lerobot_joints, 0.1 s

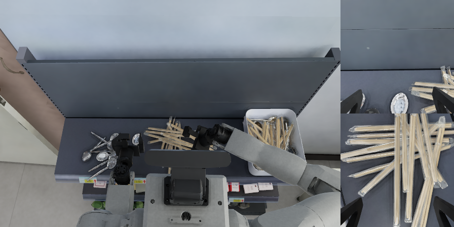R joints -36 -51 68 115 -30 -54 23, 438 -55 100, 15 45 -88, 96 -29 2, 89. L joints -30 3 2 -127 5 25 0, 455 232 151, 95 -2 -32, -2 -100 2, 89. Camera -48 19 1330, 46 3 -89, 2 -100 -2
{"right_j1.pos": -36.5, "right_j2.pos": -50.5, "right_j3.pos": 67.6, "right_j4.pos": 115.4, "right_j5.pos": -30.0, "right_j6.pos": -53.6, "right_j7.pos": 23.5, "right_grip.pos": 99, "left_j1.pos": -30.0, "left_j2.pos": 3.3, "left_j3.pos": 2.0, "left_j4.pos": -126.6, "left_j5.pos": 5.0, "left_j6.pos": 25.4, "left_j7.pos": -0.2, "left_grip.pos": 99}

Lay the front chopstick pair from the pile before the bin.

{"right_j1.pos": -38.7, "right_j2.pos": -52.1, "right_j3.pos": 69.4, "right_j4.pos": 115.0, "right_j5.pos": -31.1, "right_j6.pos": -54.3, "right_j7.pos": 23.9, "right_grip.pos": 99, "left_j1.pos": -30.0, "left_j2.pos": 3.3, "left_j3.pos": 2.0, "left_j4.pos": -126.6, "left_j5.pos": 5.0, "left_j6.pos": 25.4, "left_j7.pos": -0.2, "left_grip.pos": 99}
